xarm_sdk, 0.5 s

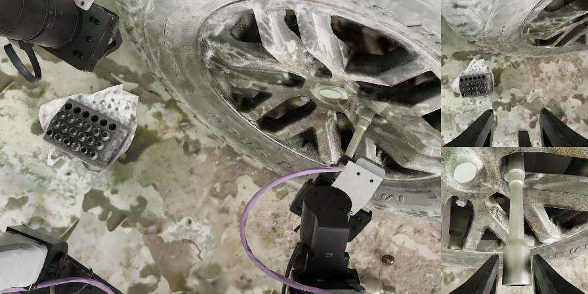R 365 -64 396, 86 14 -49, 8 -99 -14, 26. L 275 269 632, 48 -1 -88, -2 -100 0, 35. Camera 68 -33 1138, 30 19 -93, 54 -84 0
right.set_servo_cartesian([365.1, -63.6, 395.7, -164.5, -59.4, -8.6])
right.set_gripper_position(242)
left.set_servo_cartesian([275.5, 269.2, 631.8, 179.8, -28.7, -0.9])
left.set_gripper_position(333)

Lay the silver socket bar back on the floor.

right.set_servo_cartesian([373.4, -62.4, 409.5, -163.9, -62.2, -9.3])
right.set_gripper_position(480)
left.set_servo_cartesian([275.5, 269.2, 632.0, 179.8, -28.7, -0.9])
left.set_gripper_position(338)
